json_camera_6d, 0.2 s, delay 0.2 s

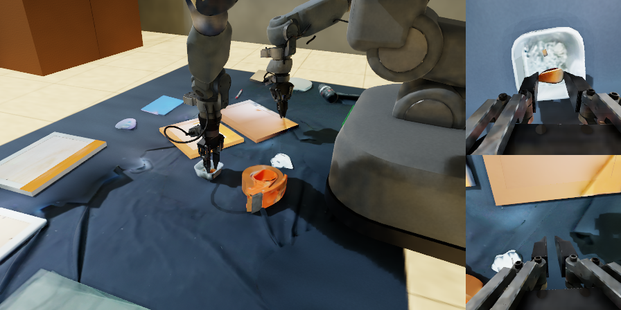R 185 -148 1280, 8 92 38, 82 -28 50, 12. L -67 45 1102, 0 86 50, 61 -40 68, 32. Camera 610, 0 -87 -50
{"right": {"position": [0.185, -0.148, 1.280], "rotation": [-0.564, -0.275, 0.779, 0.822, -0.281, 0.496], "gripper": 0.012}, "left": {"position": [-0.067, 0.045, 1.102], "rotation": [-0.789, -0.309, 0.531, 0.614, -0.395, 0.683], "gripper": 0.032}}

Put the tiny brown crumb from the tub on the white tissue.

{"right": {"position": [0.184, -0.166, 1.297], "rotation": [-0.563, -0.281, 0.778, 0.823, -0.277, 0.495], "gripper": 0.013}, "left": {"position": [-0.067, 0.016, 1.081], "rotation": [-0.789, -0.307, 0.532, 0.614, -0.390, 0.686], "gripper": 0.000}}
